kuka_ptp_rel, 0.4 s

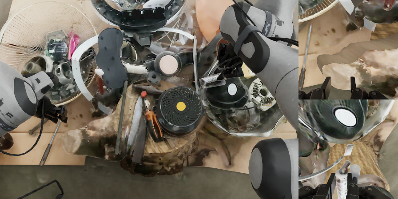R joints 3 37 -1 -93 18 110 62, 596 -210 90, -32 26 -91, -90 -38 21, 22. L joints 14 19 -6 -144 -29 148 33, 400 320 0, -13 -32 -94, 5 -95 31, 35. Camera 196 -17 1104, 27 3 -96, 11 -99 0

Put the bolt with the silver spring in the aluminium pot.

R: PTP_REL {A1 -2.71, A2 -0.36, A3 -1.23, A4 -3.36, A5 0.96, A6 2.62, A7 -3.42}
R: GRIP(0.4)
L: PTP_REL {A1 -3.47, A2 -3.67, A3 -0.42, A4 0.83, A5 0.54, A6 -3.49, A7 -8.75}
L: GRIP(35.4)
